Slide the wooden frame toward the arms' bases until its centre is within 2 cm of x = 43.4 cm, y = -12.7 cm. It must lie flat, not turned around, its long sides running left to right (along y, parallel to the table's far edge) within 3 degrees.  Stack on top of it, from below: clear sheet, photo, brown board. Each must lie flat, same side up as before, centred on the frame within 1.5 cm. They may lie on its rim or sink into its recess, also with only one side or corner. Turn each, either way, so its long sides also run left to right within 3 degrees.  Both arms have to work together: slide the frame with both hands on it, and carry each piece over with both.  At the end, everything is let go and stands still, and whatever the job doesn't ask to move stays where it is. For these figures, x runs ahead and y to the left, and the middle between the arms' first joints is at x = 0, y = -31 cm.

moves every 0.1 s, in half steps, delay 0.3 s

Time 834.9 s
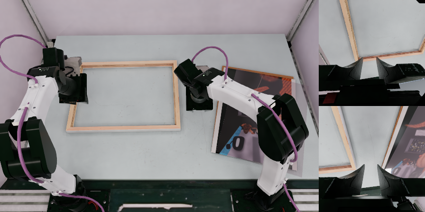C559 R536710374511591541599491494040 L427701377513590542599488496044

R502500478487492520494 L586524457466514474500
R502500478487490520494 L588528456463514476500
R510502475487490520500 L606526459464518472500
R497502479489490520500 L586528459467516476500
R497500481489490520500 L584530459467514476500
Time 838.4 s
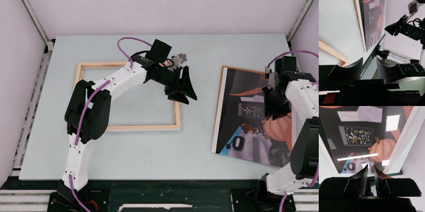C559 R600709362513597523599490489018 L531697374584553489551416483044

R498518512498490524500 L566536468478518484500
R499518516498490524500 L569538465476520484500
R501516520500490524500 L572534469476520484500
R513516522502490525500 L587532476477522480500
R502512527504492523500 L563540472478520486500
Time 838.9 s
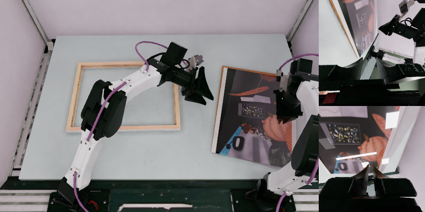C559 R608710359513597519599489490012 L545697373588543482541410486044

R512518526504490523500 L534564465481518493500
R524522528504490523500 L505582468482514499500
R540532527504490525495 L496596477486512502500
R546534526504492523495 L492614476485510506500
R523528532509490522500 L488616474484510510500
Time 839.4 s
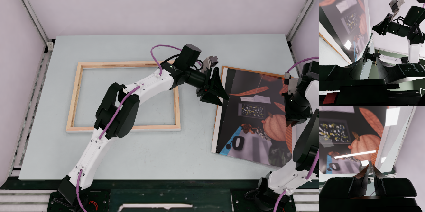C559 R616712357512598516599490490012 L557696373591533476531406488044

R514524541511488520500 L486614471484510510500
R507520546513488520500 L486602471485510508500
R511520546515492521500 L486596471487510506500
R509522544515494521500 L486596471487510508500
R501520543515494521500 L484596471484510510500
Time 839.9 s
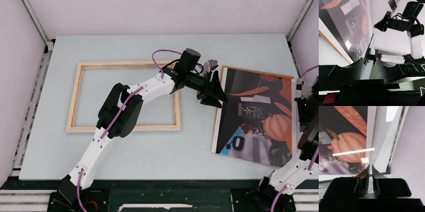C559 R628717354510599510599491490005 L558702374592531476529405488044

R495518546515492521495 L484592471484510510500
R492516547515492521495 L485590469484512510500
R490516547515494521500 L483590469484510510500
R490518547515494521500 L483590469484510510500
R491518543515496521500 L483588469484510510500
